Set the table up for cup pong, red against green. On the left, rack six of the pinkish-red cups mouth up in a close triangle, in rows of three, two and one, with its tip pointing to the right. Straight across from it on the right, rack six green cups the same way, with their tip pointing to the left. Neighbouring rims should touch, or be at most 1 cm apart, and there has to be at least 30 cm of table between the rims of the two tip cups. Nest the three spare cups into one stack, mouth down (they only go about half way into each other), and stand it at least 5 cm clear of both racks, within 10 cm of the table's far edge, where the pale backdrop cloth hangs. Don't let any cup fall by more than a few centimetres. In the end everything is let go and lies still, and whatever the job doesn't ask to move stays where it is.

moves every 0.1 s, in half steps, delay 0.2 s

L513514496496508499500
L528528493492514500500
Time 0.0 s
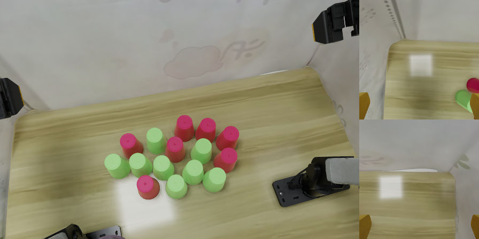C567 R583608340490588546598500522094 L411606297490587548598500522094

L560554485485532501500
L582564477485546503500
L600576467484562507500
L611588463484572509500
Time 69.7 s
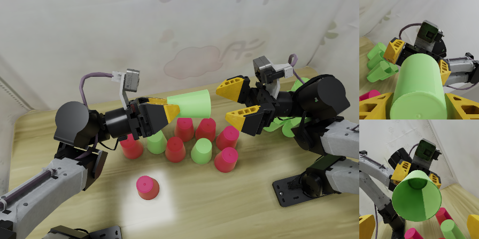C567 R520621304401486496490547588086 L498620302596492526509418443045

hold
hold
hold
R491498502502502500500
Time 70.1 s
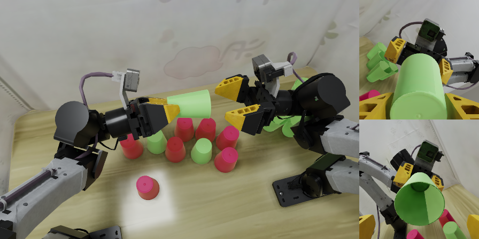C567 R520620303401486495488547587086 L498620302596492526509418443045

R483498503504502499500
R467496502
R455496503506506501500
R452496505504508501500
R456500508502510500500
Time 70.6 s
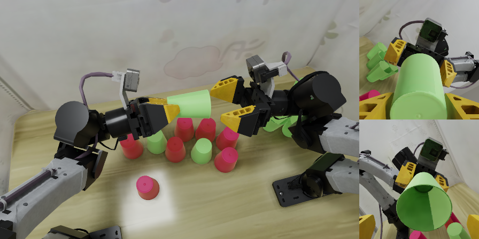C567 R516620302401487491486548587086 L498620302596492526509418443045

R473500511502510500500
R485502513502510500500
R493502515502508500500
R496504511502506500500
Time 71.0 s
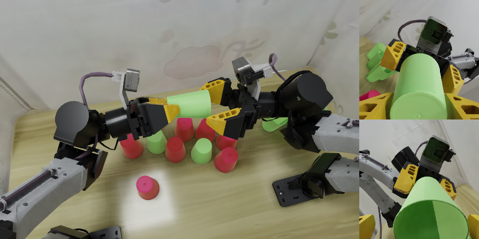C567 R510619300401487491486548587086 L498620302596492526509418443045

R498504512502506500500
R498504510504506501500
R499502506
hold
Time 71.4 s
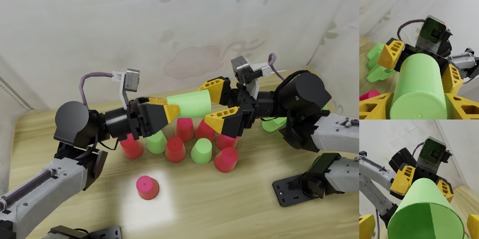C567 R510619301401487493487549587086 L498620302596492526509418443045

hold
hold
hold
hold
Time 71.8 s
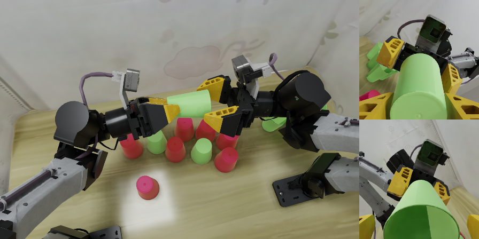C567 R510619302401486495489547588086 L498620302596492526509418443045

R500502500498498500461
R500502500498498498461
R500502500498500498482
R500502498498498498490
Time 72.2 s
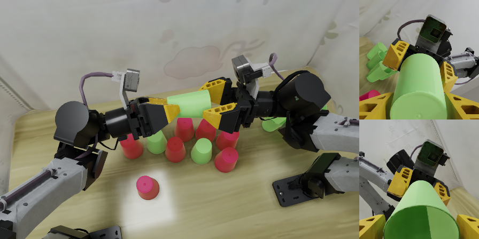C567 R509619302401486495489546588062 L498619302596492526509418443045

R500502498498498500490
R500502498498498500490
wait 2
R511506508498504498490 L489514496498498502525
R521510516499508496490 L477528493495496503525
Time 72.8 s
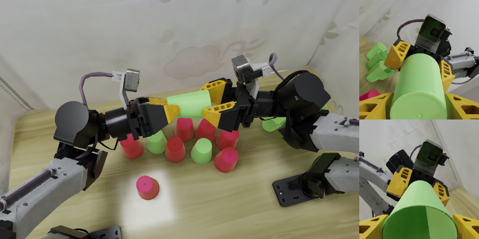C567 R509619302401486495489546588058 L498619301596492526509418443045

R539508542504522491490 L462542505494482511516
R555502564511536488490 L453554511493472517500
R571506583521550478490 L458554526504460533500
R581506595529558469490 L465552544513450547500
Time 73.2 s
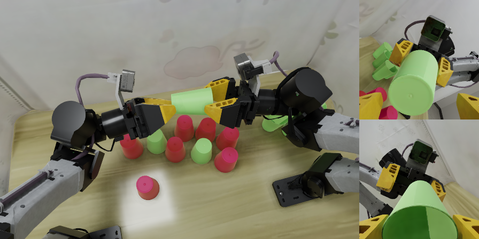C567 R513622307400493501498551586058 L495622303595496530514417447069

R589496597537560458490 L464560548521452567500
R592484593544556452490 L462556548527458583500
R601484577544548441490 L457550534528472595500
R609488566540544432490 L448548525525482601500
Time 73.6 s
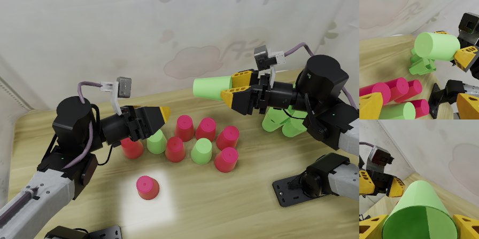C567 R526630319406518528533549580058 L489635307584524549546421460069

R623490547533534423490 L434538505523494602500
R632490536527526416490 L423534489518502603500
R644492514518516410490 L408530462512510596500
R651494499508506408490 L397528441507512589500
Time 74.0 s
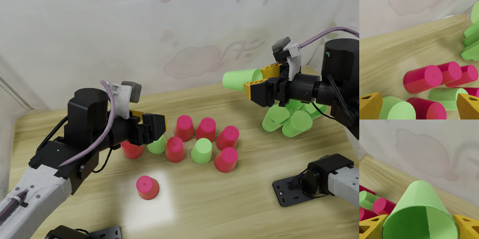C567 R541633325424546545562532572058 L483645307562558553578449464069

R657500480493500411490 L412524442505512568500
R659504466482494415490 L432520452505510548500
R657508447469494427490 L458518475504506529500
R655506439461494437490 L476522487503504517500
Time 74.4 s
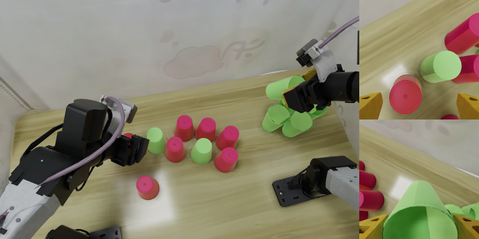C567 R569634319460582542577504564058 L468651296531581550591490459069

R626524437462494456490 L486528489498502510500
R600542438461494470490 L490528488497500507500
R565536462478490479490 L494524489497500506500
R538530481489488486490 L494524489
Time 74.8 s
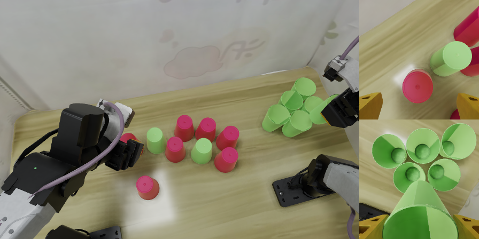C567 R591637307486597519580500560058 L465650295527581552590498457069

R518520491496490491490 L494524489
R511516494497494495490 L496518491
R509512498 L499510496
R507512497 L500504498
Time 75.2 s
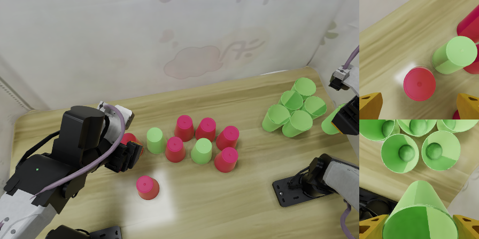C567 R596640304491599511577500563058 L464652294525582551590499457069

R506512499
R506512499
R504510499
R502506498
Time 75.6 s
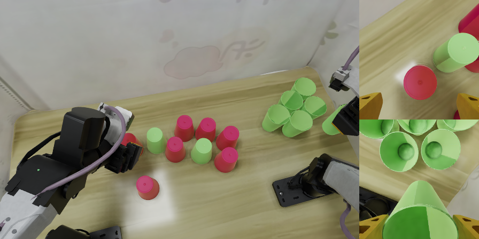C567 R597640304492599511577499564058 L464653294524583551590500457069

hold
hold
hold
hold
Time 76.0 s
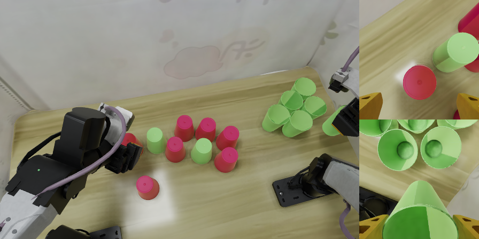C567 R597641303492599510577499564058 L464653294524583551590500457069

R500512502 L502508502
R499522504 L503518507
R495548505 L506540511
R492568509 L508560514
R489582504 L504568509491500502500
R487584502 L501562506491498502500
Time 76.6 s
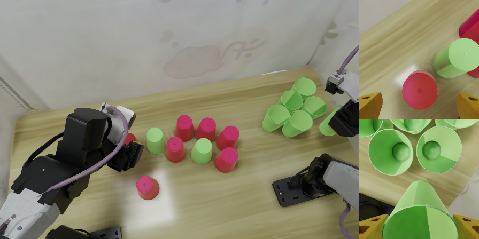C567 R598648305493599511577499564058 L465656296526581553590500457069

R490566500 L500540502494498501500
R490550498 L500524498
R492526498 L498512498
R492514498 L500510500
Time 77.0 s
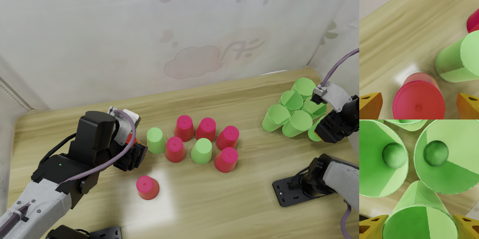C567 R597661306493599510577499564058 L465664297525582552590500456069

R494504501 L498510500
R494502501 L498510500
R496500501 L498506500
R496498501
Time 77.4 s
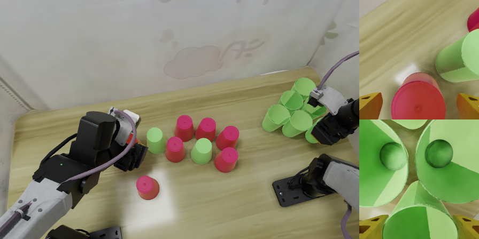C567 R597664305493599510577499564058 L466665297525582551590500456069

R496498501
R496498501
R496498501
hold
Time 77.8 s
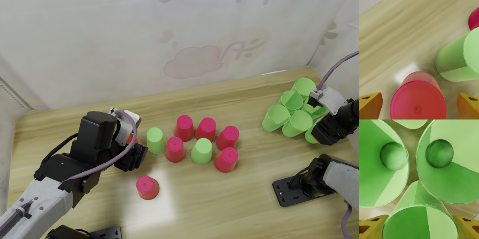C567 R597664305493599510577499564058 L465665297525583550590500457069

hold
hold
hold
R504480511504500499520 L500500500500500500465
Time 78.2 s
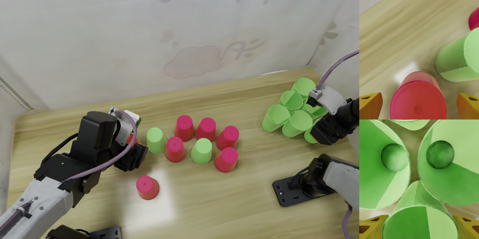C567 R596664306492599510577500564058 L465665297525583550590499457069

R506460520509500498520 L500500500500500500465
R501428516509500498513 L504468509504500499483
R495406513506502499500 L508436520509500498490
R467398502504504501500 L504408523509504496490
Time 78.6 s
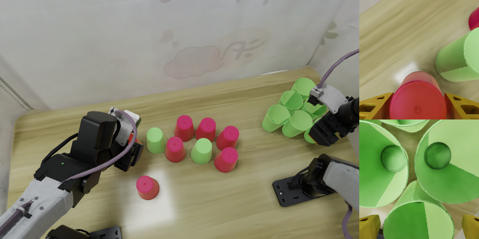C567 R596662306493599511577499564077 L465665297525583550590499457045

R442400495502506502500 L501386529513506494490
R410422480497506504500 L493392547513516496490
R393442475495510503500 L491404568511524496490
R380460466493514503500 L500420602511536498490
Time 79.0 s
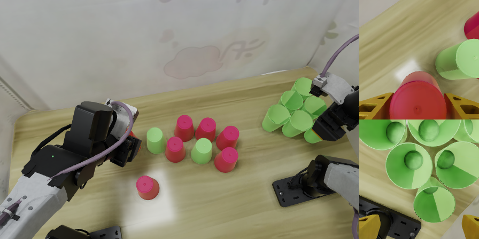C567 R588647304491599508574501568077 L464656299524584549590499457045

R374466467492518500500 L511432622509544498490
R366474466492530498500 L521458622511544498490
R358480464491538496500 L528478609513540498490
R350490465493556495500 L525528562507530497490
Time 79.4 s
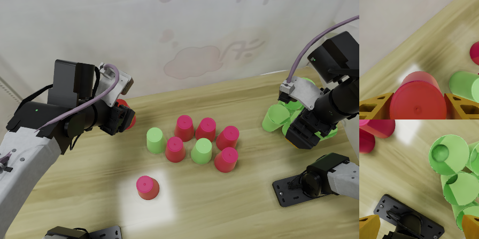C567 R567641297490599504566504575077 L462647316529583547585500448045

R343494467497568495500 L515562529501520496490
R374526469500570492500 L506556503497512495490
R401556473500568490500 L502548488494508497490
R446562485500552490500 L503520494499508496490
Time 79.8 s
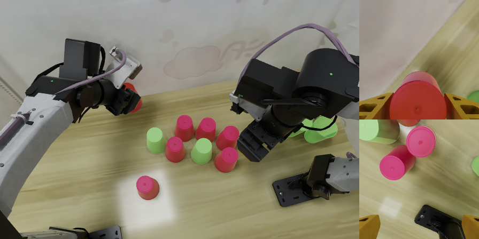C567 R541641289495600498576505565077 L465653326534583545578501438045

R473558495502538492500 L502504498501506496490
R498540502502524492500 L502500498501506496490
R503524505503514493500 L502500498501504496490
R503514507503506494500 L502502498501504496490
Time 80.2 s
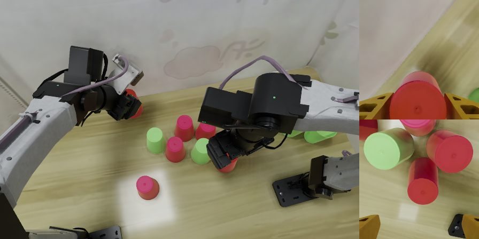C567 R531650285497600498589503546077 L465657325535584543577500437045

R501512506 L502502498501504496490
R503512507
R503510505
R503508505
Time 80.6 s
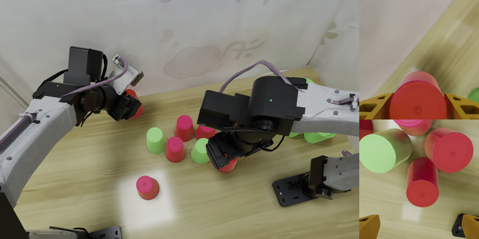C567 R531651285498600499591502542077 L465657325536583543577500436045

R501504504
hold
hold
hold
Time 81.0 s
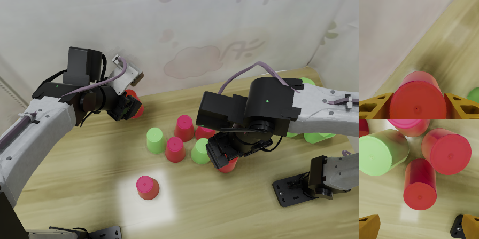C567 R531652286500600499591500542077 L466657325537583542576499435045

hold
R498512500 L498508502
R496522499 L497518504
R498542500 L498532502
R500556500 L500544500
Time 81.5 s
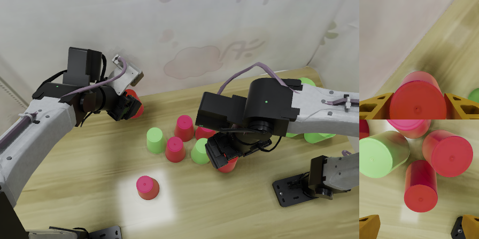C567 R531653286499600500591501542077 L466657326537582543576500435045

R504560499 L500542498
R507554497 L499534496
R507532497 L500518498
R506516499 L500508498
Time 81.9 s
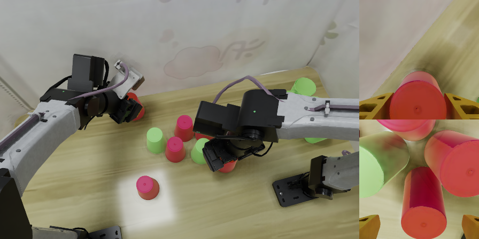C567 R530663286499600500591501542077 L465663326537582543576500435045

R502504500
hold
hold
hold
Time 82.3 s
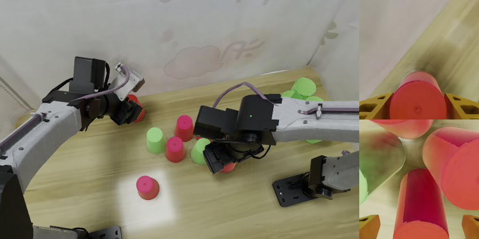C567 R531666286500600500591500542077 L465665326537583543576499435045

R500500500498500500460 L502474513504500501522
R500500500498500500460 L504446523510500500522
R489472502501500506479 L502432509507498497514
R476442506502500511490 L501420494505498493500
R476400508500502512490 L506408471516494479500
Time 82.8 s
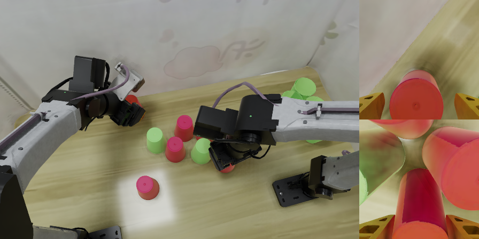C567 R531666286500600500591500542045 L465664325537583541576499435065

R476368510499504516490 L513392464531492465500
R482362509496508530490 L523416425541494447500
R486364509492512543490 L533452394542498433500
R494396509485518558490 L543472374535510425500
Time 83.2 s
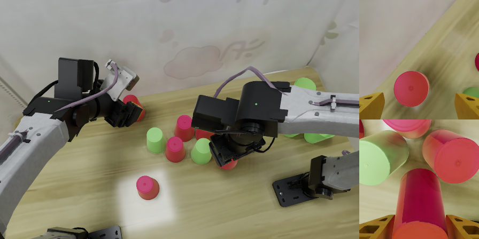C567 R530656286502600499591499542045 L465654322541577548577498436065

R497430506479520567490 L554470370532522421500
R491448504478516579490 L567448379531540427522
R490456498480510584490 L574436380527554434522
R479450494489498589490 L580408406526566448511
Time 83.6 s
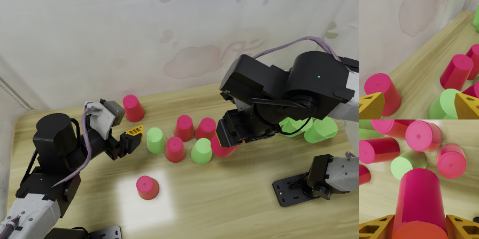C567 R529640291470595498591530528045 L471645304567533567572494431071

R474448489494488591490 L582394422526570460500
R466448485505476589490 L575426441513562476500
R463450481510466585490 L566466456496550487500
R460454474517454579490 L541478477493530493500
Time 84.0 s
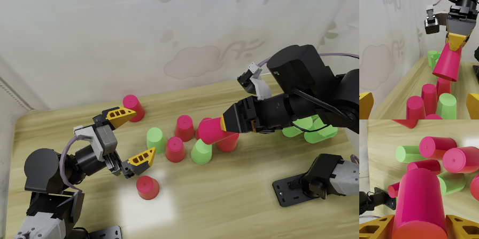C567 R525634296428569502567570525045 L482629291589496546546501411087

R461460468523448572490 L524472494499514494500
R462468464525444560490 L512474502501506496500
R462478464523442549490 L509474504
R470488466519448536490 L509472504
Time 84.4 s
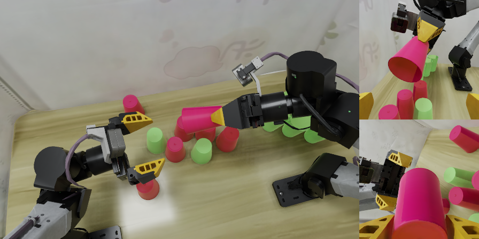C567 R516626298404529495524585547045 L488629287595495532532496405087

R480496466515456525490 L507472505
R494498470509468516490 L507472505
R498498477506478509490 L505480505
R503498482503486505490 L504490501
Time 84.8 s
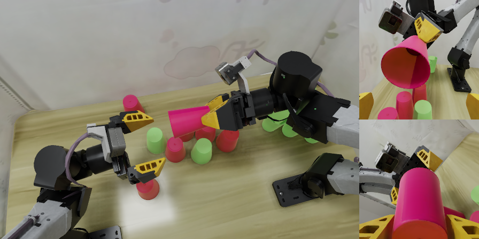C567 R510624296403510477494580559045 L488627287595494531531497405087

R505496485504490503490 L502494500
R504494489504492503490 L500496502
R504494489504494503490 L500496502
R504494491502494502490
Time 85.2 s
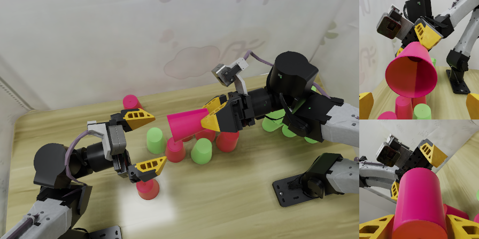C567 R509624295404509472490580560045 L489626287595493530530496405087

R503496493
R503496494
R503496496
R500496498
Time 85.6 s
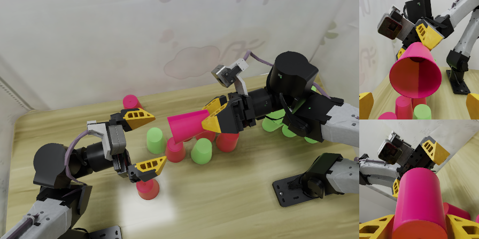C567 R510624294405508470488579560045 L489626287595493530530496405087

hold
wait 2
L505498505502498500500
L513498509
L529494518502496502500
